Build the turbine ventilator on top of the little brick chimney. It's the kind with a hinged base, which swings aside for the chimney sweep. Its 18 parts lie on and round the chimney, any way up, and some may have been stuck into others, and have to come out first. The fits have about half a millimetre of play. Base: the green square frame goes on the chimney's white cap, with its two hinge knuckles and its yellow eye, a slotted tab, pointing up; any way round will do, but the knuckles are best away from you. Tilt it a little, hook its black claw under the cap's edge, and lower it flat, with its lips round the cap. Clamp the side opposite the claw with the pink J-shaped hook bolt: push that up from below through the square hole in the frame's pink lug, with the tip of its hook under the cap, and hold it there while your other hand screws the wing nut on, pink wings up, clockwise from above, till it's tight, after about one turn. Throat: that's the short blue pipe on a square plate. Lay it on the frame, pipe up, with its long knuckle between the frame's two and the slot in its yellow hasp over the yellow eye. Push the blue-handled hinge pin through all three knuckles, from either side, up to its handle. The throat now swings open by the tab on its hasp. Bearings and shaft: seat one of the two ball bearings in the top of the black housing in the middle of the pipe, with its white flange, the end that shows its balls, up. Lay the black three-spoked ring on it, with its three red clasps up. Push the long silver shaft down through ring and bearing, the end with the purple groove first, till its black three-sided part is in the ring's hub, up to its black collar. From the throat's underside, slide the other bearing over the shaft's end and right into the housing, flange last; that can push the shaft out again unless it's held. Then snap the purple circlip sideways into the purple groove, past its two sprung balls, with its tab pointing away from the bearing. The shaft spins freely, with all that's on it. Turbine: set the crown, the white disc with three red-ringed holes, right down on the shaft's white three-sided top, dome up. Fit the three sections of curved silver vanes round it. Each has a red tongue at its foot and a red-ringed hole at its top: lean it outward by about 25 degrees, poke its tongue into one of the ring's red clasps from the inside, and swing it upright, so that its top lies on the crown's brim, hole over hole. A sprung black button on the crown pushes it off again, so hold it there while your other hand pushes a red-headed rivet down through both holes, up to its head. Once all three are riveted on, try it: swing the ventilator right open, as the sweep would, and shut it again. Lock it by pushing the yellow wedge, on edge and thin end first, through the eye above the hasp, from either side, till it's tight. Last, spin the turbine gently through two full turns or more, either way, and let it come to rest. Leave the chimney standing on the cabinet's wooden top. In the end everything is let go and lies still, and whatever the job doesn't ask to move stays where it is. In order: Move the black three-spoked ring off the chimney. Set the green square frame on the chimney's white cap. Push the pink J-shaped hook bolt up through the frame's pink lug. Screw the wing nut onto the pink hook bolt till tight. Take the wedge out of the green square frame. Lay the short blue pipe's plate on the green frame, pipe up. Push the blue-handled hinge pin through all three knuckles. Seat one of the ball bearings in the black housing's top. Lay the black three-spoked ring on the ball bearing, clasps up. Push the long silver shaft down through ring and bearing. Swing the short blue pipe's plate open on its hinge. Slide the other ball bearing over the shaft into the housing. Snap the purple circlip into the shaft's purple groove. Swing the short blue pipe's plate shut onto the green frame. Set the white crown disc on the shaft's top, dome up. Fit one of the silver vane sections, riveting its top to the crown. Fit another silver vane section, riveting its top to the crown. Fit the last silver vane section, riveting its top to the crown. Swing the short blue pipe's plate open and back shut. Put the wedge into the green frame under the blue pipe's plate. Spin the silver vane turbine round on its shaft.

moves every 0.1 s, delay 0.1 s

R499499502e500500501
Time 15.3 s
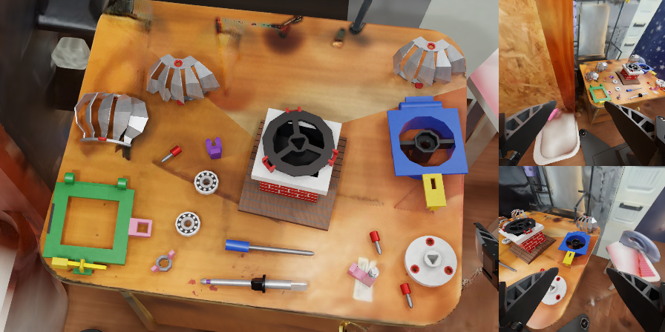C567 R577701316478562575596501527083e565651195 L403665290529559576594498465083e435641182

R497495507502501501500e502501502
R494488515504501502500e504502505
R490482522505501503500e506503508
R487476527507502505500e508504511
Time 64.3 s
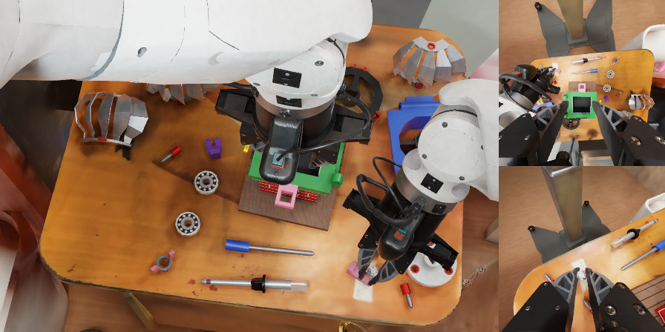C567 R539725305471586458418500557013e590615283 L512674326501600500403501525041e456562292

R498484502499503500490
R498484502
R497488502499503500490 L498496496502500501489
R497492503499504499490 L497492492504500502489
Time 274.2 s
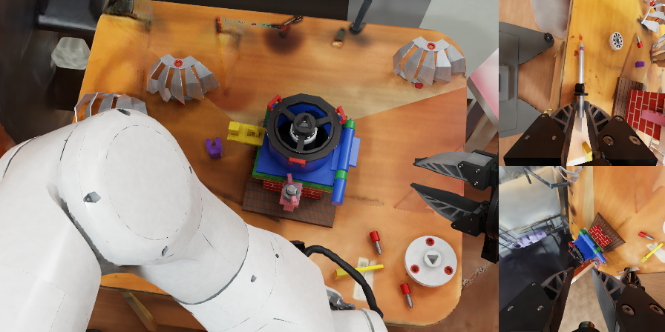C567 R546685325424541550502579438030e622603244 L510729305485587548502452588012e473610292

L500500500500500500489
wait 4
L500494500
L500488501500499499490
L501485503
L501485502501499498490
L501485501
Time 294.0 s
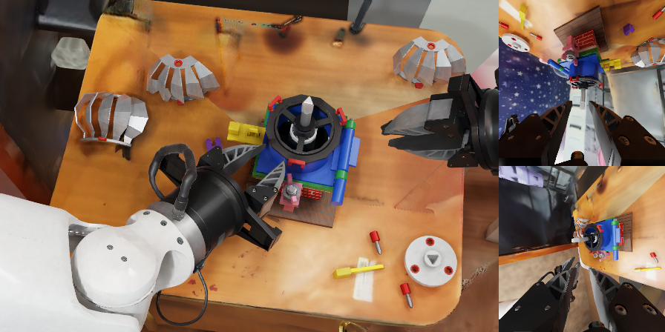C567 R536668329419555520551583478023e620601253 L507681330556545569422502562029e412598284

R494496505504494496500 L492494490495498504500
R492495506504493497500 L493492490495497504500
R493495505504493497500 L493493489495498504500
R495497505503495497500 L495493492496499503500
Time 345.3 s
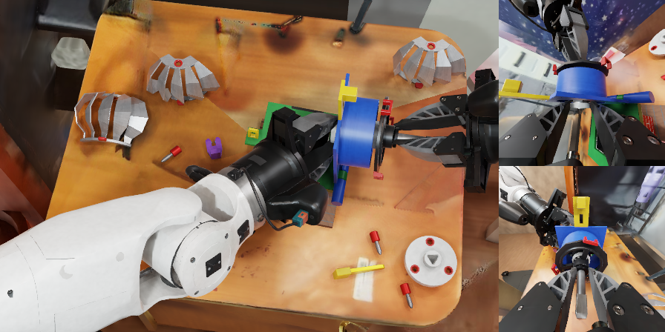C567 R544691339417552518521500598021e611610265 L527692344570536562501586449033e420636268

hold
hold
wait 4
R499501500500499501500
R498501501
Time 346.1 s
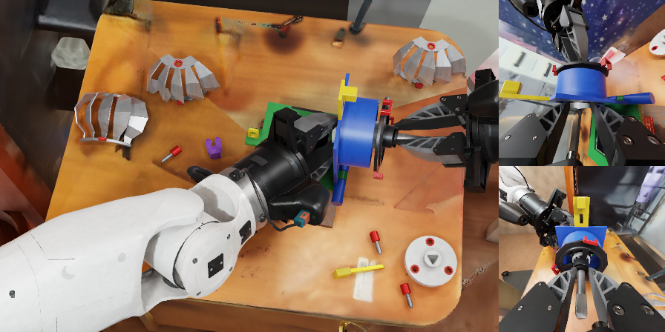C567 R544690339416552518521500598021e611610265 L527692344569536562501586449033e420636268

R498502501500500501500
R498502501500500502500
R499502501
hold
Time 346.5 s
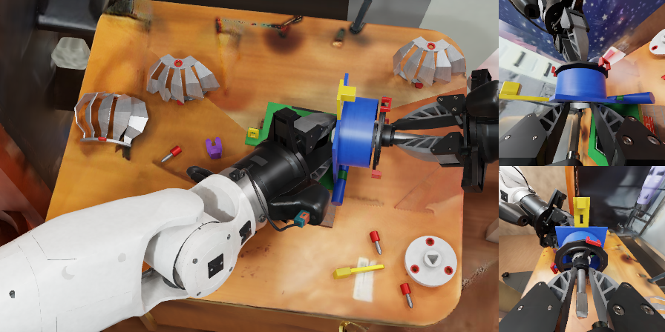C567 R543691340415551517520500598021e610611266 L527692344569536562501586449033e420636268

hold
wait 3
R498499500500500499500
R497499500
R497498500
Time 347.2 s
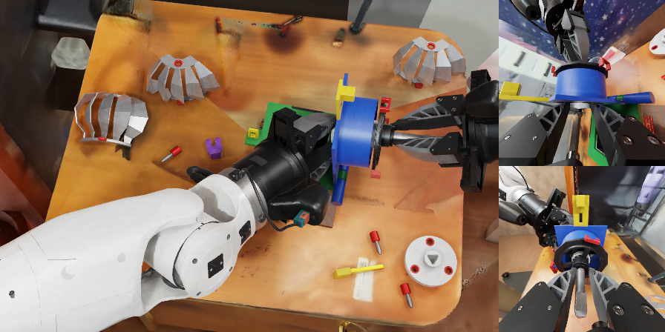C567 R543691340416551518521500598021e610611266 L527692344569536563501586449033e420636268

R498499500
R498499500
R498499500
R498499500
R498499500
R498499500
R498499500
R498499500
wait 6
R499498499500500498500
R500496499500501497500
R500496499500500499480
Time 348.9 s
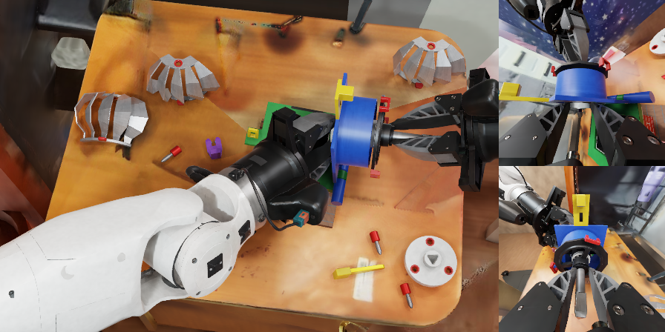C567 R543691340418554518521500598021e610611266 L527692344569536563501586449033e420636268

R500498499500500500480
R500499500500500500489
R500499500500500500489
R500499500500500500489
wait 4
L500500500500500501518
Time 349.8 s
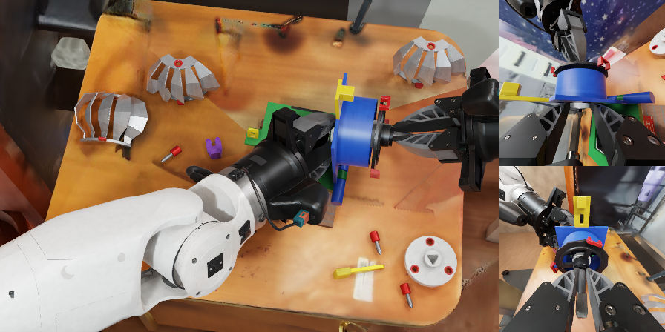C567 R543691339418554518521500598012e611610266 L527692344569536563501586449033e420636268

L500500500500500501518
L499501500500500501513
R502500501 L495503503
R502500501 L495502503
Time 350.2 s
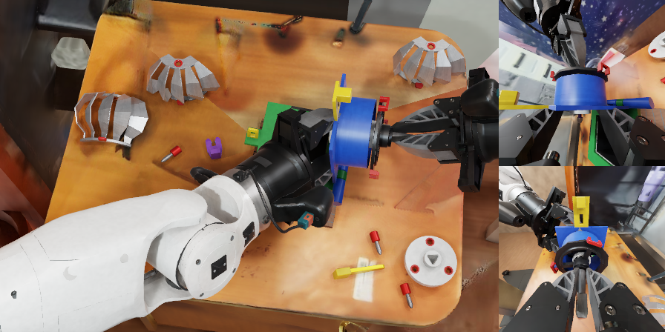C567 R543690339417554518521500598012e611610265 L528692343570536562501586449050e420636268

L495502503
L495502503
L491500500
L487498496
L485497494
L486496493499499500500
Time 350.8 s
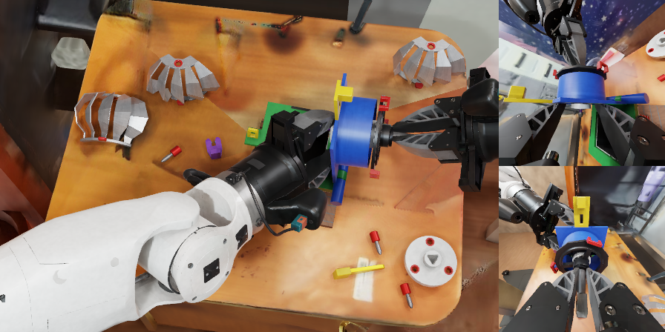C567 R543690339417554518521500598012e611610265 L526690342570536562501586449050e418635267

L486497493498499501500
L486496493
L489497496499499500500
L487497500495498501493
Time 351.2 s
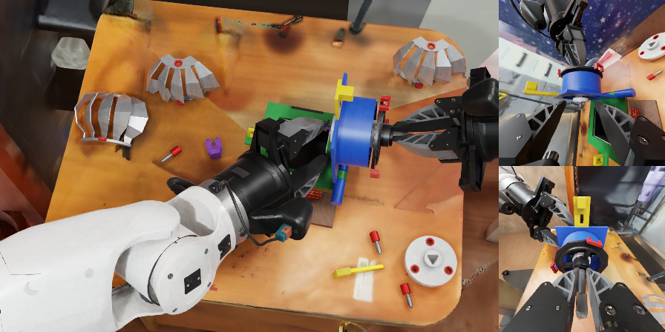C567 R543690339417554518521500598012e611610265 L522688338570537561500585448050e413633265

L484496501492497501493
L483492504492496501486
L489496503496498501486
L489497506495498501486
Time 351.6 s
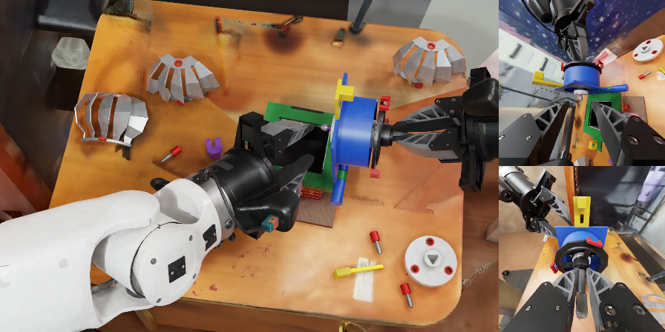C567 R543690339418554518521500598012e611610265 L517686337568544559501579439033e409630264

L485500507490496502491
L482496510489495502500
L488497507494498501500
L488500508495498502500e496491504
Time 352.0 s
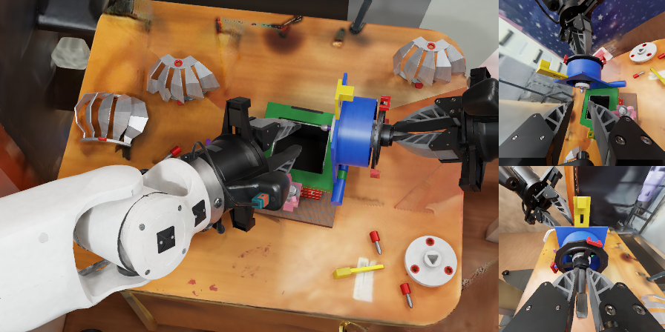C567 R543690339418554518521500598012e611610265 L513685339565552555502571429024e407627265

L484504507491497502500
L481504510490496502500
L483503510492496502500
L484503510493496502500
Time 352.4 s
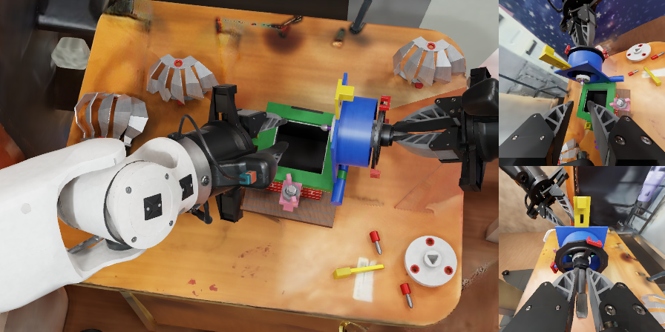C567 R543690339418554518521500598012e611610265 L509687341563561549503561421024e406624267

L483506509492496502500
L482507510492496502500
L482507510492497502500
L486505508495497501500
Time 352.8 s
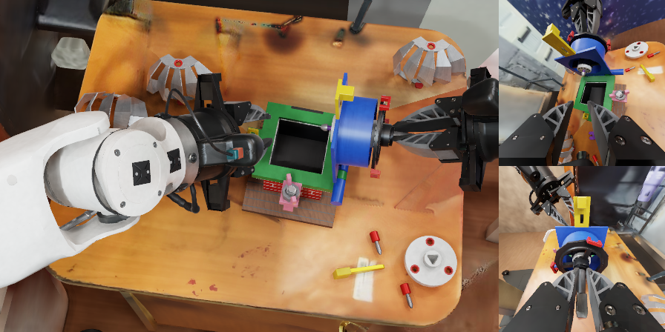C567 R543690339418554518521500598012e611610265 L504689343560568543504550414024e406623268

L488505507496497501500
L487509506493497501500
L485509509492497502500
L484509509493497502500
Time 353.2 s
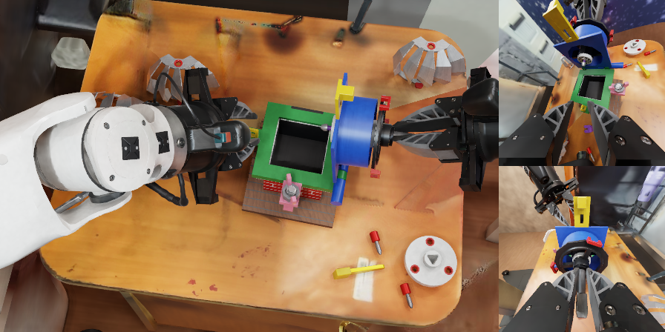C567 R543690339418554518521500598012e611610265 L500692344558572538506542410024e407622269

L485508508494497501500
L486510507494497501500
L488510508494497501500
L488511507494497501500
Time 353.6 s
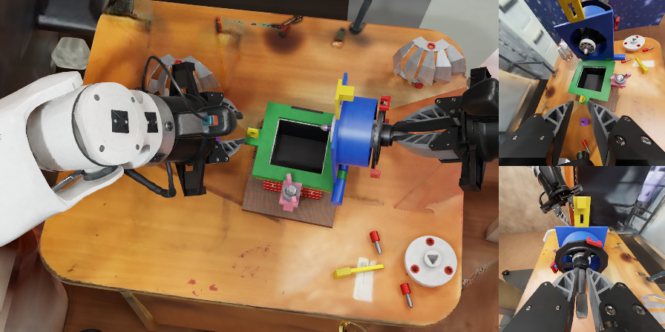C567 R543690339418554518521500598012e611610265 L497696346556576532508534406024e408622271

L487511507494497501500
L486512507493497502500e505496508
L488510507494497502500e504495507
L489511506495497501500
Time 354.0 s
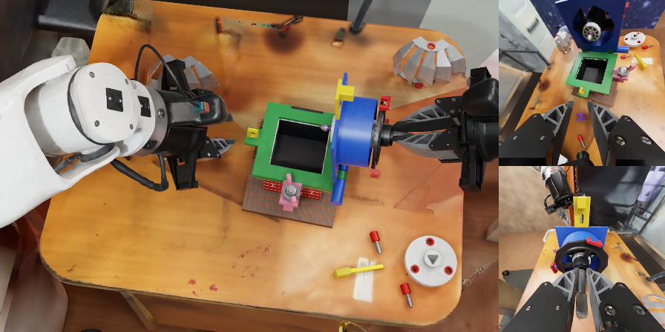C567 R543690339418554518521500598012e611610265 L494700347555579527510526404024e410622273

L489514504495497501500
L488515504495497502500
L489515504494498501500
L489514504494498501500
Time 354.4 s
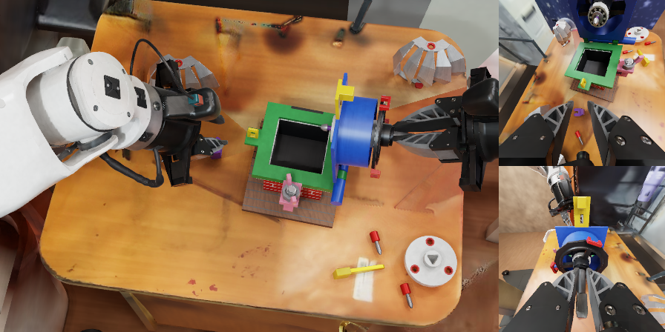C567 R543690339418554518521500598012e611610265 L491705348553582523512519403024e413622275

L488513505495497502500
L490512504495497501500
L491511504496498501500
L491511504496498501500
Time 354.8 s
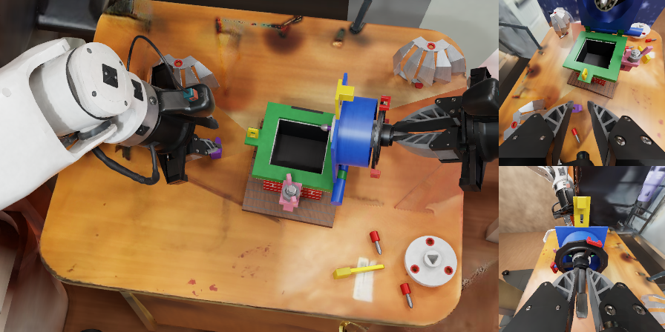C567 R543690339418554518521500598012e611610265 L489710349552583518513512402024e416623277

L492510503497498501500
L492509503497498501500
L493508502497498501500
L493508502497498501500
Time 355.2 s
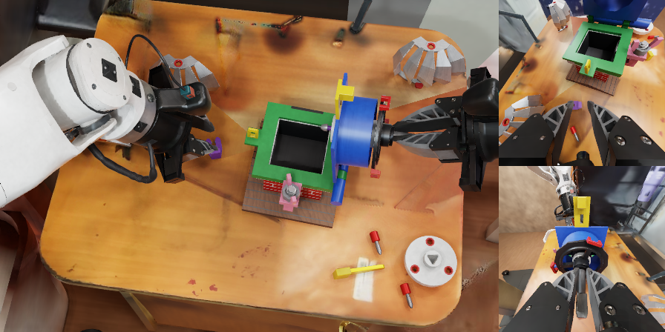C567 R543690339418554518521500598012e611610265 L488713350551584515514508401024e419624278

L493507502
L493506502498499501500
L494506501
L494505502498498500500
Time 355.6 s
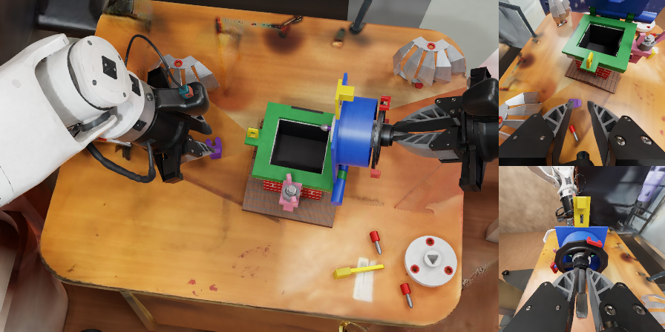C567 R543690339418554518521500598012e611610265 L487716350551585512515506401024e421625279

L494505502
L494505502
L495505500498499501500
L495506500498499501500
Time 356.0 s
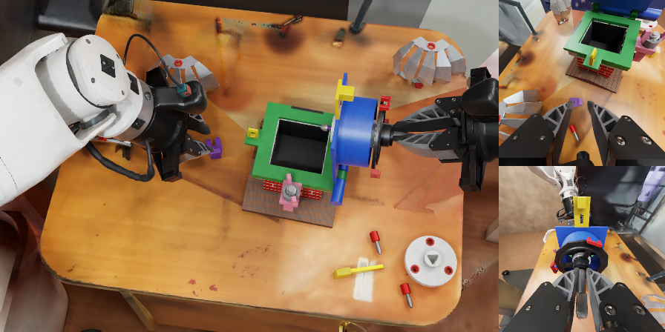C567 R543690339418554518521500598012e611610265 L486717351551585511515504401024e423625280

L494505501498498501500
L493505501
L494505501
L495506501498499501500
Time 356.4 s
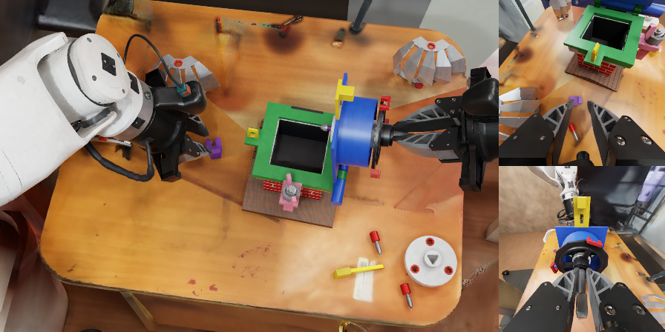C567 R543690339418554518521500598012e611610265 L486718351551586511516503401024e424626280

L495506500497499501500
L494505501
L494502502
L495501501
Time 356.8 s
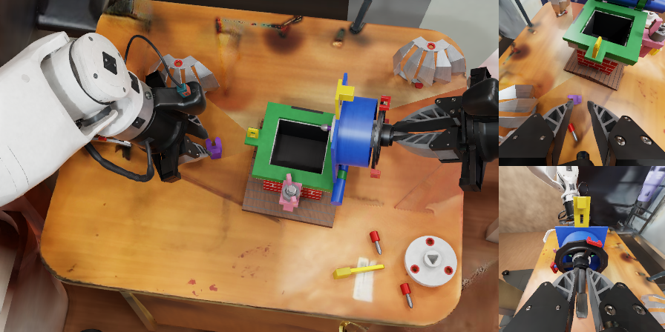C567 R543690339418554518521500598012e611610265 L485720351550586509516500401024e426626281

L496501501
L496501501
L496501501
L496501501
L496501501
L497500500
hold
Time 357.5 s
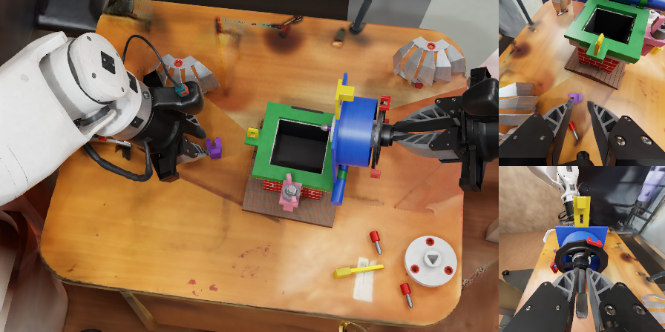C567 R543690339418554518521500598012e611610265 L485720351550586509517500401024e426626281

hold
hold
hold
hold
hold
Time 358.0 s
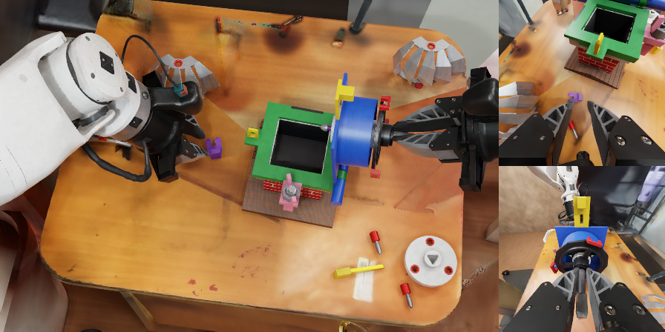C567 R543690339418554518521500598012e611610265 L484720351550586509517500401024e426626281

hold
L502504501
L504507501
L505508500
L503509500
L503508500
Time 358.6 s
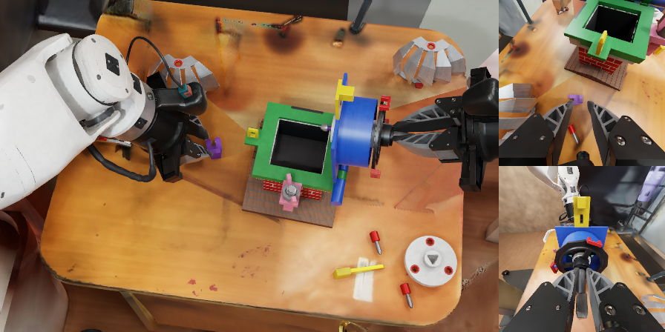C567 R543690339418554518521500598012e611610265 L486722352550586509517500401024e428627281

L503508499
L502507499
L502507500
L502506500
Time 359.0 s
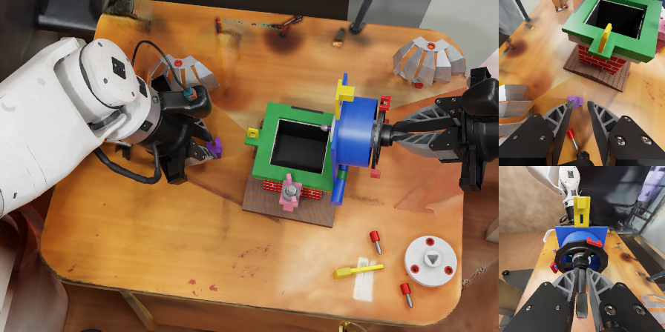C567 R543690339418554518521500598012e611610265 L487725352550586509517500402024e431628282

L502506499
L502506499
L502505499
L501504499
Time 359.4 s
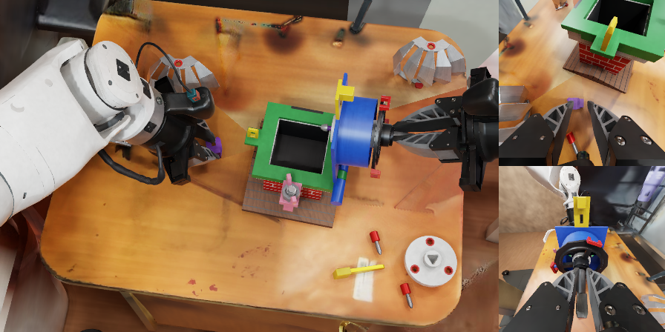C567 R543690339418554518521500598012e611610265 L488726352550586509517500402024e433629282

L501505499
L502505498
L503505498
L502505499
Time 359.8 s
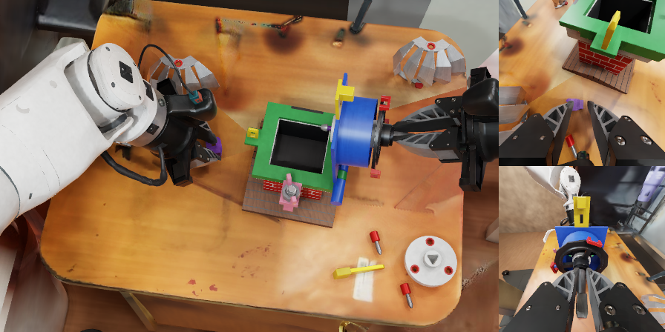C567 R543690339418554518521500598012e611610265 L488727352550586509517500402024e435629282

L502506499
L501505499
L501504499
L501504499
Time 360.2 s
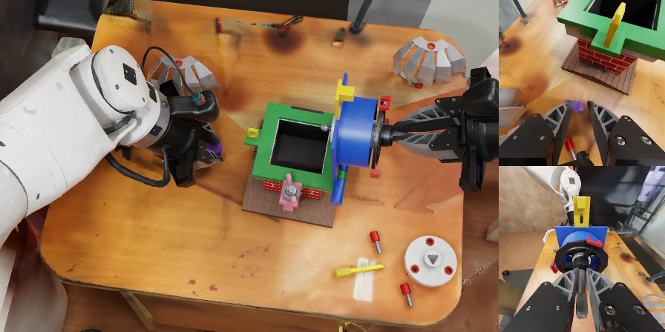C567 R543690339418554518521500598012e611610265 L489728352550586509517500402024e436630283

L501503499
L501502498
L500502498500500501493
L500502498500499501493
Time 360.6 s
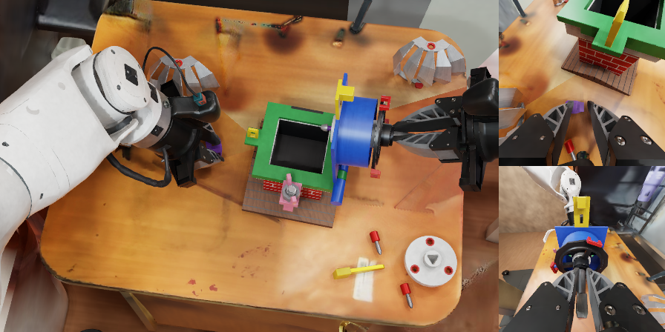C567 R543690339418554518521500598012e611610265 L489729352549586509518500402022e437630283

L500502499500500500487
L500501499500500500489
L500501499500500500491
L501501499500500500494
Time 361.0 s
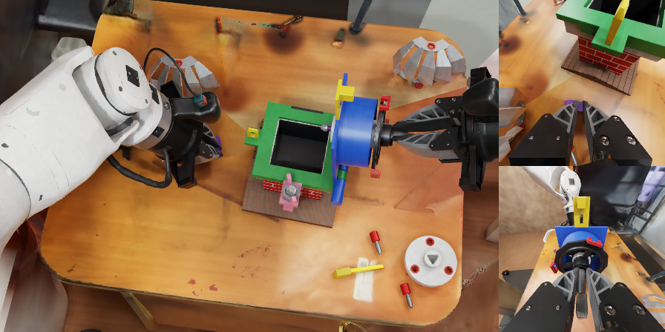C567 R543690339418554518521500598012e611610265 L489729352549587509518501402007e436630283

L500501499500500500495
L500501499500500500495
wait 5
L500495500499500499494
L500489499
L501484501499499499494
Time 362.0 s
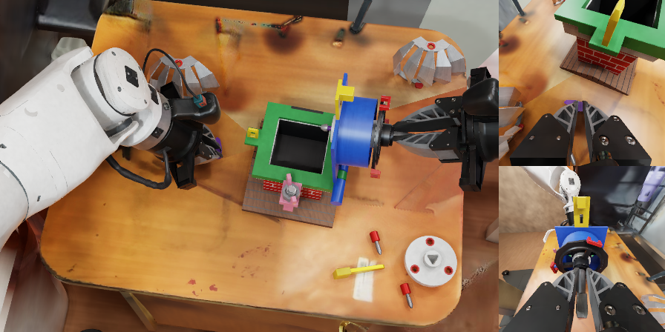C567 R543690339418554518521500598012e611610265 L489728351549587508518499402006e435630282

L503482502499498498494
L504482501498499498494
L502488501
L503488502499499498494
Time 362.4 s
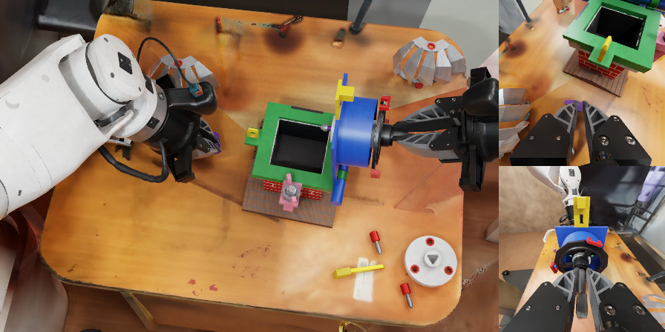C567 R543690339418554518521500598012e611610265 L489723352550586508520497402006e431628282

L502486501497497497494
L502483502496497497494
L503482502496498497494
L502483501497497496494
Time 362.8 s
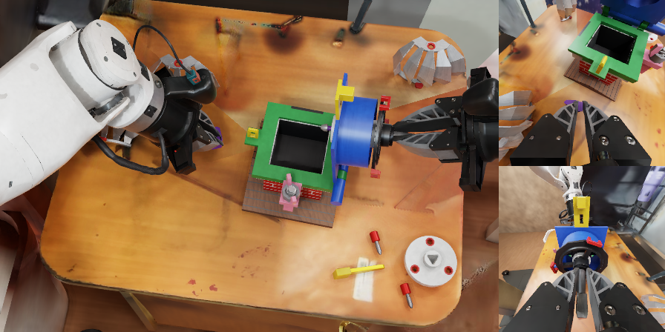C567 R543690339418554518521500598012e611610265 L490717351553584505523491403006e429626282

L502486502498497497494
L503486501497498497494
L505483500495498496494
L503483502495496496494
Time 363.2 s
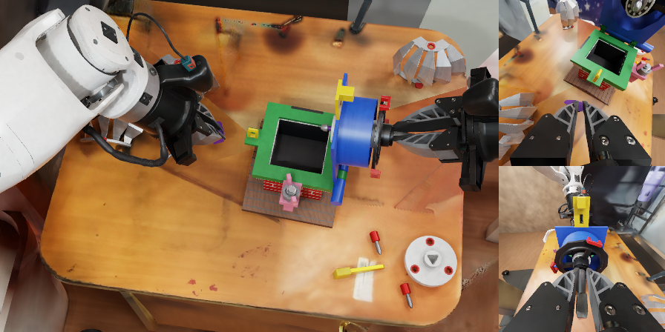C567 R543690339418554518521500598012e611610265 L491712351557582503526486404006e427625282

L502484502496496496494
L502484501496497496494
L503487501497498497494
L504487501496497497494
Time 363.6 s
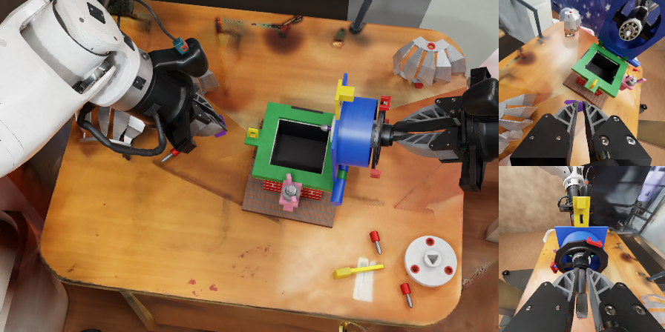C567 R543690339418554518521500598012e611610265 L492706351561579501530478407006e426624283

L504485500495496496494
L504482502495496496494
L504483501495497496494e498492503
L505484501496497496494
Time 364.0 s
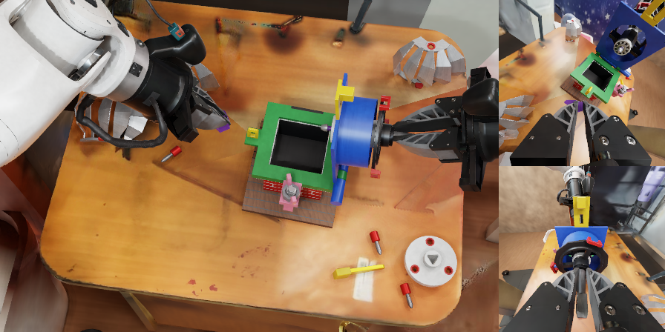C567 R543690339418554518521500598012e611610265 L494700351566575498533468411006e425623283

L503487500495496496494
L505486500494496495494
L506485500494496495494
L506484501494496495494
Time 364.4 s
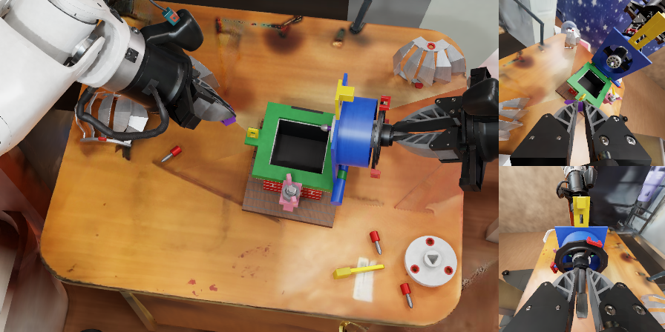C567 R543690339418554518521500598012e611610265 L495695351570571496537459416006e425621283

L505488501496497496494
L505489501496496496494
L507486500494495495494
L507486500493495495494
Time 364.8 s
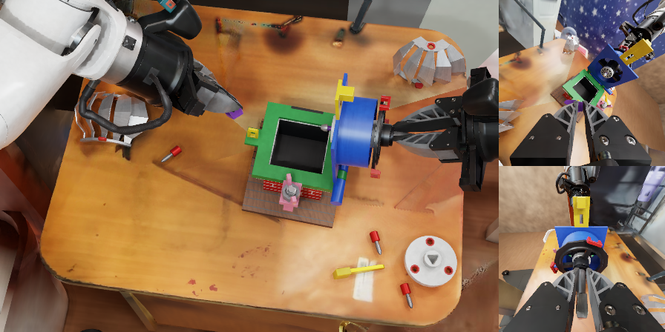C567 R543690339418554518521500598012e611610265 L497691350574567495538452421006e425621283

L507487500494496495494
L508488499494496495494
L509488498493495494494
L510487499492495494494
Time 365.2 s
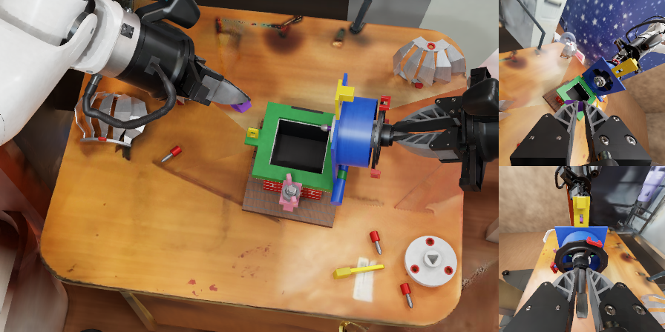C567 R543690339418554518521500598012e611610265 L500685350580560494540440430006e425622283

L507491499494496496494
L508490500494496495494
L510489498492494493494e499499500
L510489499492494493494e498499500
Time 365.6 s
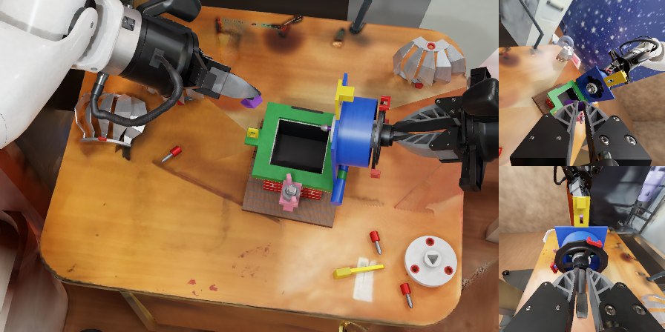C567 R543690339418554518521500598012e611610265 L503681350584554494540432439006e425623283

L509492498492494494494
L512490500490493492494
L510492498492495494494
L510493499492494494494
